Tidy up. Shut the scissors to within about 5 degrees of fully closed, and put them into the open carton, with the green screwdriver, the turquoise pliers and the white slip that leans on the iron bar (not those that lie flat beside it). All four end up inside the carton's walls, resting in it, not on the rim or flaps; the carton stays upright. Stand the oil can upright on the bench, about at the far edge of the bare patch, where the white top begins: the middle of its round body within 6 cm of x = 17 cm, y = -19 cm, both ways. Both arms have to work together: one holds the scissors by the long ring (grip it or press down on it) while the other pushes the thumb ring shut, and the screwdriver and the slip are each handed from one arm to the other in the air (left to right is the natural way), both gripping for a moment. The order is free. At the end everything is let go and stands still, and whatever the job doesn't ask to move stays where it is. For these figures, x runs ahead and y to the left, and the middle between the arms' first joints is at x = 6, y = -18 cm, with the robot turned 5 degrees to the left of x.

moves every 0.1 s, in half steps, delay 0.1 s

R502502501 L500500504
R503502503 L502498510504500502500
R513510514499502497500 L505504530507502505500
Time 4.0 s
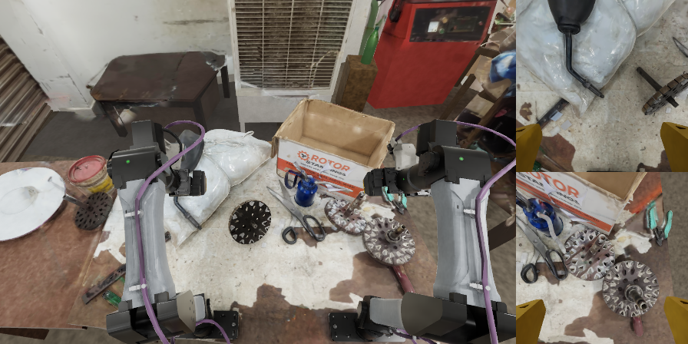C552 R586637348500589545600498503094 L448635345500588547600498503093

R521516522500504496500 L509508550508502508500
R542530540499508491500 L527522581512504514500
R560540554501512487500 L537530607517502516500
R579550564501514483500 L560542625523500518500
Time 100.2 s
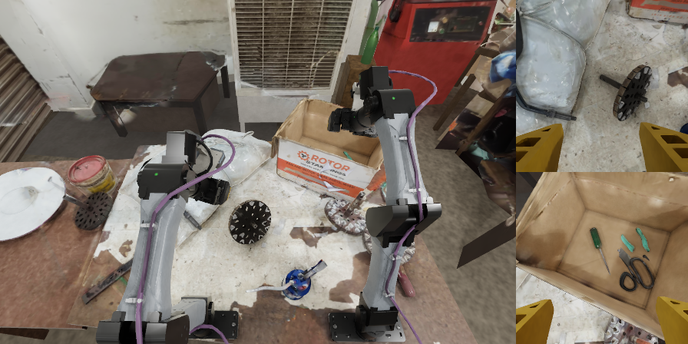C552 R568631400496580559599510494080 L468639347522583551594497465058

R501452487514496497500
R502460490512496497500
R502462490512498497500
R502462490512498497500
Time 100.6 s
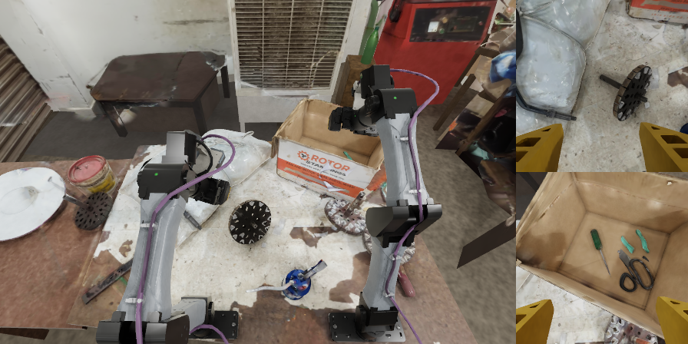C552 R568630400496580560599510495080 L468639347522583551594497465058

R502462490512498497500
R502462490512498497500
R502462490512498497500
R502462490512498497500
R501462492512498497500
R502464494513498499500
R500474500511498500500
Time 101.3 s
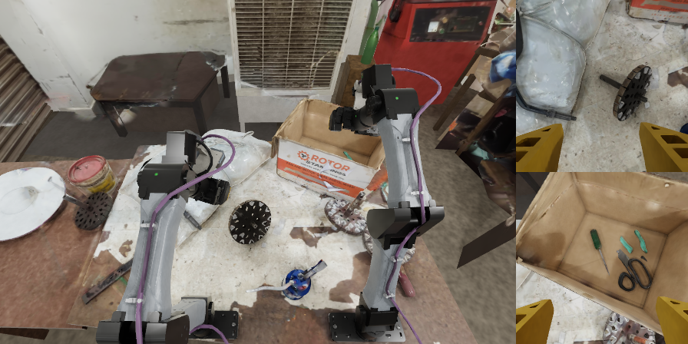C552 R568628399496579561600509495080 L468639347522583551594497465058

R500486504506498501500
R501490509
R501492509
R501492509
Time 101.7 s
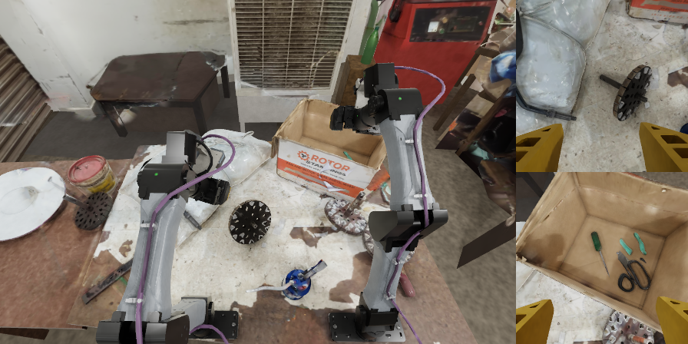C552 R568626398496578563600508496080 L468639347522583551594497465058

R501494509
R501494509
R501494509
R501494509
R501498509
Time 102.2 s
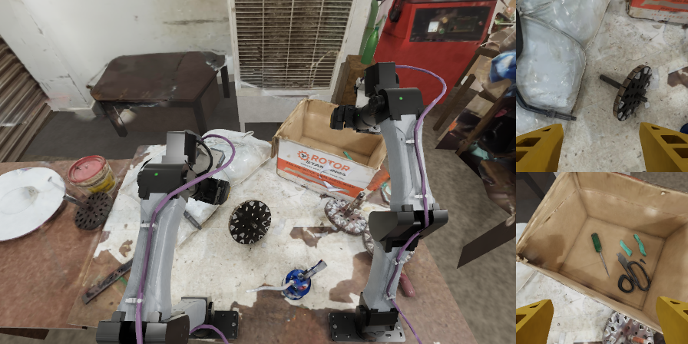C552 R568625398496577564600508496080 L468639347522583551594497465058

R501504509
R501504507
R501506507
R501506509
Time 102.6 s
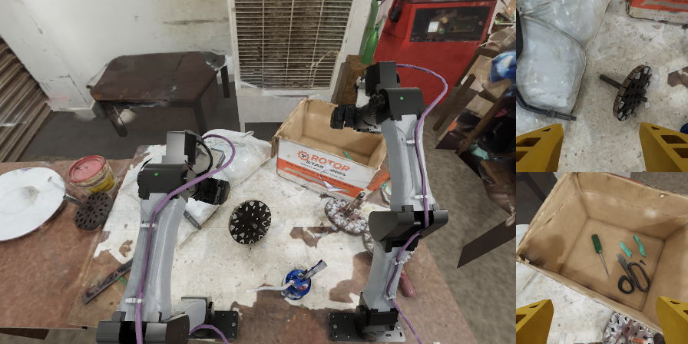C552 R568624398496576564600508496080 L468639347522583551594497465058

R501506509
R501506509
R501506507
